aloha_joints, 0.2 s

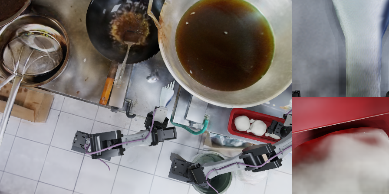R joints -50 141 122 -73 0 -39, 302 -622 45, -2 1 -100, -20 -98 -1, 81. L joints -66 107 55 -25 -36 -60, 229 -17 36, 62 6 -78, -1 -100 -8, 56. Camera 140 18 1384, 12 3 -99, 26 -96 0
[-1.154, 1.868, 0.964, -0.430, -0.628, -1.040, 0.62, -0.869, 2.459, 2.136, -1.268, 0.004, -0.672, 0.90]

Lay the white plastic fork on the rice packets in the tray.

[-1.119, 1.704, 1.005, -0.537, -0.561, -0.943, 1.00, -0.871, 2.447, 2.193, -1.324, -0.002, -0.675, 0.89]
